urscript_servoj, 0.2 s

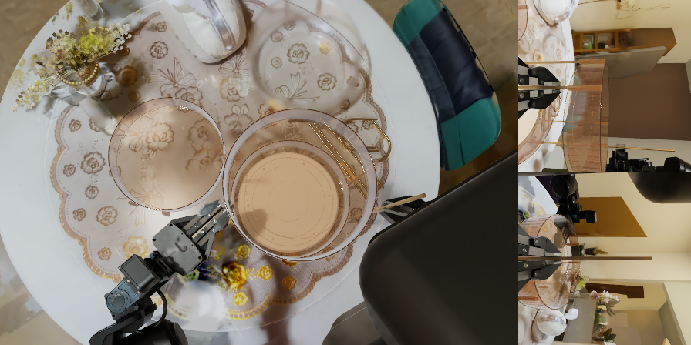R joints 63 -64 27 -136 5 -33 -26, 128 -85 289, 72 69 -1, 69 -72 1, 5. L joints 29 22 0 -102 19 -19 -71, 262 120 176, 24 -97 1, -97 -24 0, 5. Camera 172 104 887, 16 -9 -98, -50 -87 0
servoj([1.0967, -1.1227, 0.4727, -2.3749, 0.0794, -0.5750, -0.4548]) # right
rq_move(244) # right
servoj([0.5005, 0.3793, 0.0003, -1.7826, 0.3382, -0.3248, -1.2478]) # left
rq_move(243) # left

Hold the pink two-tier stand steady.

servoj([1.0877, -1.1135, 0.4783, -2.3666, 0.0775, -0.5767, -0.4500]) # right
rq_move(255) # right
rq_move(255) # left
